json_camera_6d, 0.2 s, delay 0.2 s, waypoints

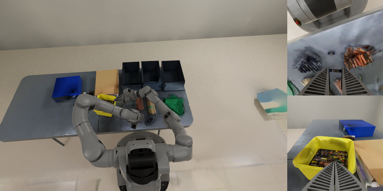R -261 46 1422, -89 24 39, 2 -83 55, 0. L -36 199 1392, 11 17 98, -97 -21 15, 29. Camera 1325, -1 -56 -83
{"right": {"position": [-0.261, 0.046, 1.422], "rotation": [-0.458, -0.498, -0.736, 0.017, -0.833, 0.553], "gripper": 0.000}, "left": {"position": [-0.036, 0.199, 1.392], "rotation": [-0.235, 0.961, -0.143, -0.965, -0.214, 0.149], "gripper": 0.029}}

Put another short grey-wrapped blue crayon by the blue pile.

{"right": {"position": [-0.261, 0.046, 1.421], "rotation": [-0.457, -0.496, -0.738, 0.014, -0.834, 0.552], "gripper": 0.000}, "left": {"position": [-0.027, 0.210, 1.406], "rotation": [-0.229, 0.958, -0.171, -0.967, -0.204, 0.152], "gripper": 0.023}}
